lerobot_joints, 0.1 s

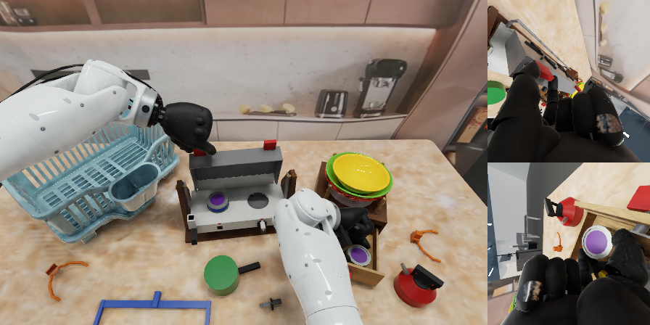R joints -73 -100 87 -70 -156 0 79, 397 -300 57, -55 -34 -76, -61 79 9, 62, tips -25 -116 191, -19 -185 191, -10 -140 106, 3 -137 95, 18 -130 87. L joints 13 -51 -11 -66 103 -44 50, 558 107 265, 15 2 -99, 13 -99 0, 27, tips -4 135 182, -4 174 179, -15 141 92, 4 140 85, 17 139 82. Camera 92 -13 692, 70 2 -71, 2 -100 -1
{"right_j1.pos": -72.5, "right_j2.pos": -100.5, "right_j3.pos": 87.0, "right_j4.pos": -69.9, "right_j5.pos": -156.1, "right_j6.pos": 0.1, "right_j7.pos": 79.3, "right_grip.pos": 67, "right_thumb_x.pos": -24.6, "right_thumb_y.pos": -115.9, "right_thumb_z.pos": 191.4, "right_index_x.pos": -19.2, "right_index_y.pos": -184.8, "right_index_z.pos": 191.0, "right_middle_x.pos": -9.6, "right_middle_y.pos": -140.3, "right_middle_z.pos": 105.7, "right_ring_x.pos": 3.1, "right_ring_y.pos": -137.3, "right_ring_z.pos": 94.9, "right_little_x.pos": 18.3, "right_little_y.pos": -130.3, "right_little_z.pos": 87.4, "left_j1.pos": 13.0, "left_j2.pos": -51.5, "left_j3.pos": -10.9, "left_j4.pos": -66.3, "left_j5.pos": 102.6, "left_j6.pos": -44.3, "left_j7.pos": 49.6, "left_grip.pos": 29, "left_thumb_x.pos": -4.4, "left_thumb_y.pos": 134.5, "left_thumb_z.pos": 181.6, "left_index_x.pos": -3.5, "left_index_y.pos": 173.7, "left_index_z.pos": 179.0, "left_middle_x.pos": -14.6, "left_middle_y.pos": 140.8, "left_middle_z.pos": 92.0, "left_ring_x.pos": 3.7, "left_ring_y.pos": 140.2, "left_ring_z.pos": 85.1, "left_little_x.pos": 17.1, "left_little_y.pos": 139.1, "left_little_z.pos": 81.5}

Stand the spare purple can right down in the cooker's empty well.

{"right_j1.pos": -72.7, "right_j2.pos": -100.4, "right_j3.pos": 87.0, "right_j4.pos": -69.7, "right_j5.pos": -156.1, "right_j6.pos": 0.3, "right_j7.pos": 79.1, "right_grip.pos": 52, "right_thumb_x.pos": -19.0, "right_thumb_y.pos": -120.4, "right_thumb_z.pos": 190.8, "right_index_x.pos": -15.1, "right_index_y.pos": -179.3, "right_index_z.pos": 189.8, "right_middle_x.pos": -9.6, "right_middle_y.pos": -140.3, "right_middle_z.pos": 105.7, "right_ring_x.pos": 3.1, "right_ring_y.pos": -137.3, "right_ring_z.pos": 94.9, "right_little_x.pos": 18.3, "right_little_y.pos": -130.3, "right_little_z.pos": 87.4, "left_j1.pos": 13.0, "left_j2.pos": -51.5, "left_j3.pos": -10.9, "left_j4.pos": -66.3, "left_j5.pos": 102.6, "left_j6.pos": -44.3, "left_j7.pos": 49.6, "left_grip.pos": 0, "left_thumb_x.pos": -4.4, "left_thumb_y.pos": 134.5, "left_thumb_z.pos": 181.6, "left_index_x.pos": -3.8, "left_index_y.pos": 174.1, "left_index_z.pos": 179.2, "left_middle_x.pos": -14.6, "left_middle_y.pos": 140.8, "left_middle_z.pos": 92.0, "left_ring_x.pos": 3.7, "left_ring_y.pos": 140.2, "left_ring_z.pos": 85.1, "left_little_x.pos": 17.1, "left_little_y.pos": 139.1, "left_little_z.pos": 81.5}
